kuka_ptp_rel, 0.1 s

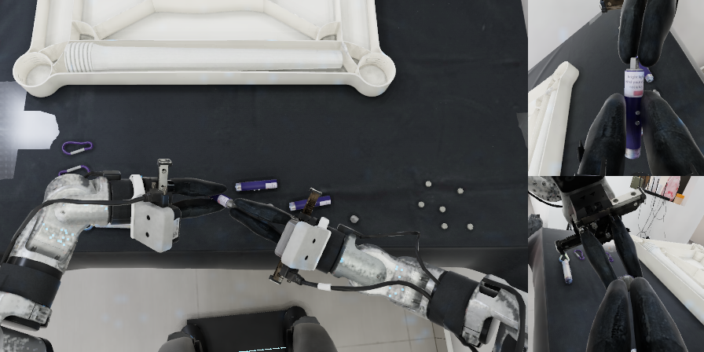R joints -45 -61 68 -10 32 -28 -6, 269 -8 125, 52 85 -4, 82 -49 31, 3. L joints -52 43 -34 26 -17 -37 -61, 289 23 112, 3 -93 -36, -81 19 -56, 12. Camera 149 -8 719, 26 -5 -96, -11 -99 3

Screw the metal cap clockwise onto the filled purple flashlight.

R: PTP_REL {A1 1.20, A2 0.74, A3 -0.04, A4 -1.65, A5 1.57, A6 0.76, A7 -2.56}
R: GRIP(0.0)
L: GRIP(0.0)
